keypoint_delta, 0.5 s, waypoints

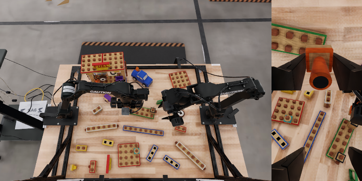R 123 799 244, -58 80 -10, -25 -6 97, 56. L -65 942 326, 0 100 0, -100 0 2, 31. Camera 1050, -1 91 42, 100 1 0

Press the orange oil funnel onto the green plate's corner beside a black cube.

R500500500 L498555497514499508484500493
